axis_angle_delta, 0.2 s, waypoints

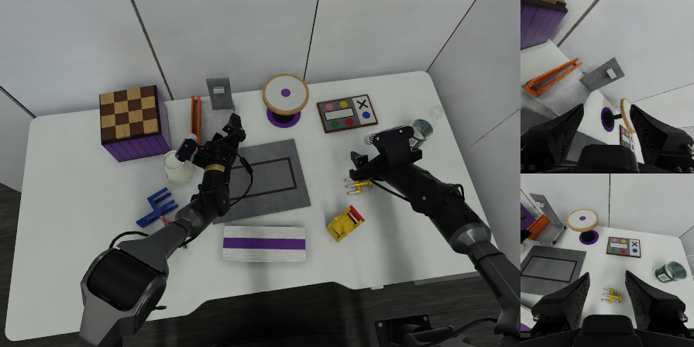R 399 -263 176, 72 15 -68, 22 -98 1, 58. L 523 46 125, 94 -20 -28, 11 -58 80, 78. Camera 109 12 860, 36 -4 -93, -12 -99 0

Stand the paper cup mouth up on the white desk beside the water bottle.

right position: 0.0 0.0 0.0; gripper: 5.9
left position: -1.8 3.2 0.7; rotation: 0.96 0.28 0.05 12.4; gripper: 7.8
